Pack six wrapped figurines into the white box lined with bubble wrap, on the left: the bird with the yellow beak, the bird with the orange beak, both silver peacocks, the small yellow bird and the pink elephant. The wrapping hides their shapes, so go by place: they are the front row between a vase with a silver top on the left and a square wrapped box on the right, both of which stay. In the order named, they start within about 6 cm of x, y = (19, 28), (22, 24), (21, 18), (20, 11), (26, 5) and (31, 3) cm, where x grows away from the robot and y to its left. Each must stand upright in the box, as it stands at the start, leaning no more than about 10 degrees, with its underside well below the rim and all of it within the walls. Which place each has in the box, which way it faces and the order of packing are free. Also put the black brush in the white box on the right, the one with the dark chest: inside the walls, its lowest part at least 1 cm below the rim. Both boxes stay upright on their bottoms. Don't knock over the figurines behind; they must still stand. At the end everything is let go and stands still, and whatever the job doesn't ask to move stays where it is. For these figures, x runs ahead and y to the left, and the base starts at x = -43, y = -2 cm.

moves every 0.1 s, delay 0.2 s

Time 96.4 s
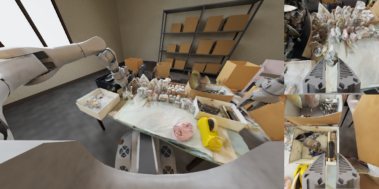C535 R678604349510597523591500458049e633511266 L465601406520591536588500453054e406507311 E500536

L419501483501495499490e462501458
L415501474499495499490e464501453
L417501466499494500490e469500451
L424502462498494501490e474498452
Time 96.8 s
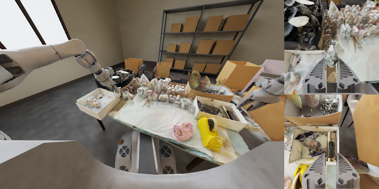C535 R678604349510597523591500458049e633511266 L437601401519590539590499457054e392507297 E500536

L435500464498495502490e481497457
L451499470499496501490e487498466
L471500479e492499477
L487501491e497499490
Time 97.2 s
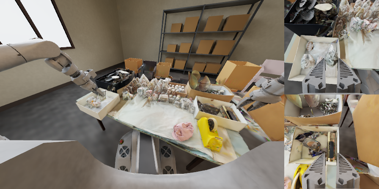C535 R678604349510597523591500458049e633511266 L407601386515591538593500464054e382506280 E500536

L497499500
L500498502
L500498502
L500499502
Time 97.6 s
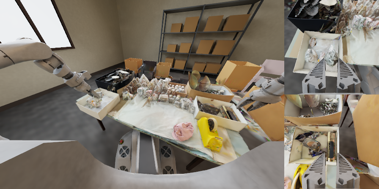C535 R678604349510597523591500458049e633511266 L403601384515591538594499465054e381506275 E500536

L500499502
hold
hold
hold
L500516502e501504504
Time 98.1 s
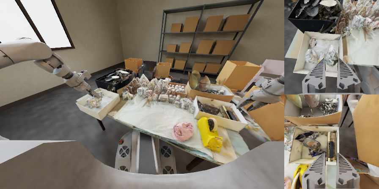C535 R678604349510597523591500458049e633511266 L403601384515591538594500465054e381507276 E500536

L500551503e501514508
L498579499e501522511
L499571494e501520509
L499535495e501510505
L498509498
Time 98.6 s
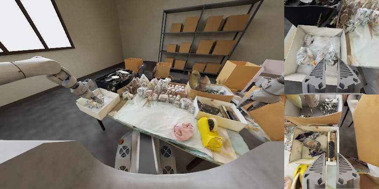C535 R678604349510597523591500458049e633511266 L404621385515591539594499465054e381511277 E500536

L498501500
L498501500
L498501500
L498501500
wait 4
L500500500500500501514
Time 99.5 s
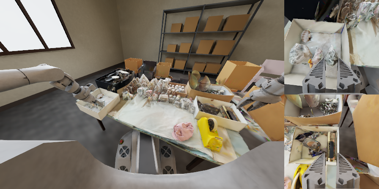C535 R678604349510597523591500458049e633511266 L403626384515591538594500465054e381513278 E500536

L500500500500500501512
L503500499499501500509
L502500499
hold
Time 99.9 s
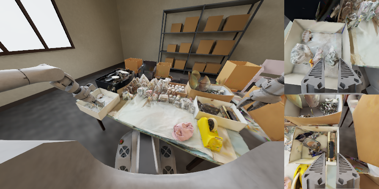C535 R678604349510597523591500458049e633511266 L403627384514591539594500465063e381513278 E500536

hold
L500496500e500500498
L501487500e499500496
L502481496500500499500e498501492
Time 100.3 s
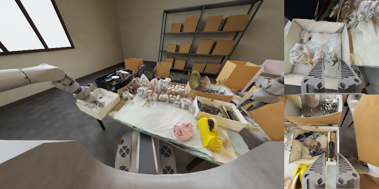C535 R678604349510597523591500458049e633511266 L403625385514591538594500465064e381513278 E500536

L501477492e497501489
L498479487e498502489
L497484486e498502491
L497494486e499501494
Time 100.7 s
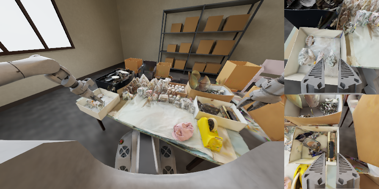C535 R678604349510597523591500458049e633511266 L403612385515590541594500465064e381513275 E500536

L499501491e499501497
L499502496
L500502498
hold
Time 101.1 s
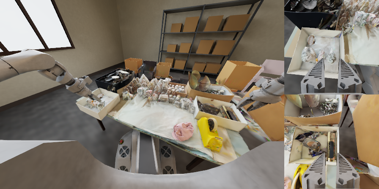C535 R678604349510597523591500458049e633511266 L403610382515591539594500465064e380513273 E500536

hold
L506501504501501500500e501502503
L521504516503502500500e502507509
L542508532507504499500e505514519
L564510543510505497500e508520525
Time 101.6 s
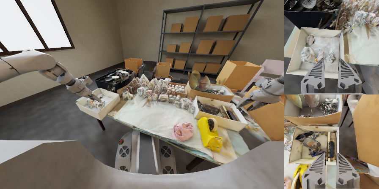C535 R678604349510597523591500458049e633511266 L405611385515590540593501464064e381515275 E500536

L578510544511504496500e511525529
L584507541511503495500e514527530
L583504534510501494500e515527529
L575501526507499494500e516524525
